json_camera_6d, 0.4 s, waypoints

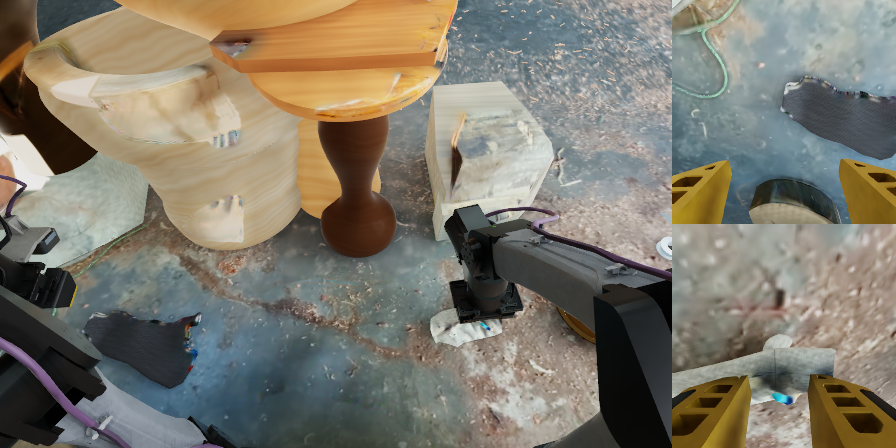R 264 162 694, 24 54 80, 97 -17 -18, 34. L -478 122 619, -3 50 87, 100 0 4, 70. Camera 712, -8 -56 -82
{"right": {"position": [0.264, 0.162, 0.694], "rotation": [-0.040, -0.822, 0.568, 0.969, -0.171, -0.179], "gripper": 0.034}, "left": {"position": [-0.478, 0.122, 0.619], "rotation": [-0.019, -0.867, 0.498, 0.999, -0.002, 0.035], "gripper": 0.070}}

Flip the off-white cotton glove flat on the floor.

{"right": {"position": [0.265, 0.164, 0.698], "rotation": [-0.029, -0.823, 0.567, 0.970, -0.161, -0.184], "gripper": 0.034}, "left": {"position": [-0.478, 0.121, 0.619], "rotation": [-0.019, -0.867, 0.498, 0.999, -0.002, 0.034], "gripper": 0.070}}
